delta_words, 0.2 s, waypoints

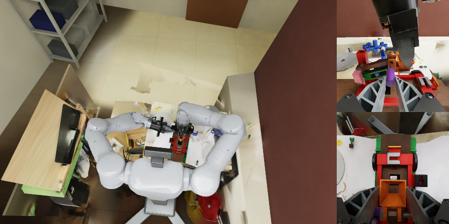R 111 1225 475, -2 96 -27, -98 4 20, 36. L 50 1230 522, 95 26 -18, -18 -1 -98, 14. Camera 1355, 2 88 48, 100 -2 0

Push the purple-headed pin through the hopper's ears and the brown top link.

R right 0 close 36 L right 5 up 1 near 2 tipaway 0 close 14
